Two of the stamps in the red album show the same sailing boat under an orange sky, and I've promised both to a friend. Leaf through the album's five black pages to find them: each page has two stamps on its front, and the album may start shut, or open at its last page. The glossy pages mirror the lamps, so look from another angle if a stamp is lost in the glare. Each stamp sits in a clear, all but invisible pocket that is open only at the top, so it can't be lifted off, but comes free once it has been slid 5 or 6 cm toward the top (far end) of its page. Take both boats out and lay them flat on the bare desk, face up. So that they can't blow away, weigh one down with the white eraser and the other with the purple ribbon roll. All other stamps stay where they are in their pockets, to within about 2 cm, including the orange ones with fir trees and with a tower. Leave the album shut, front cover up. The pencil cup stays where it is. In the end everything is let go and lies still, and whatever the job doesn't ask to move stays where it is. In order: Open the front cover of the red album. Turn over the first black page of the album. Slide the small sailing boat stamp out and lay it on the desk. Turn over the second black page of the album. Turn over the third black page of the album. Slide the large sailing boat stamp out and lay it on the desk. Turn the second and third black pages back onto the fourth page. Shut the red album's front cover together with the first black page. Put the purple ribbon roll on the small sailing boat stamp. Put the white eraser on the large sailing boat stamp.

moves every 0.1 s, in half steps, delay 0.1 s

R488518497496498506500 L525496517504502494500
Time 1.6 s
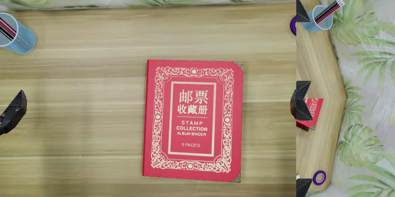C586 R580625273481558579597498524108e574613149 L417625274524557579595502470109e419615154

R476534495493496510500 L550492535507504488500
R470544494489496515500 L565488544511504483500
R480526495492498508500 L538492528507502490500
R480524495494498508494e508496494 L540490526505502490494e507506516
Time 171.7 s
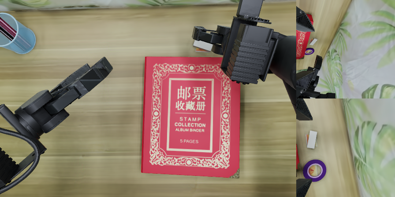C586 R541652303507591540598500481108e581605214 L472614279560545566562421498080e396607166

done
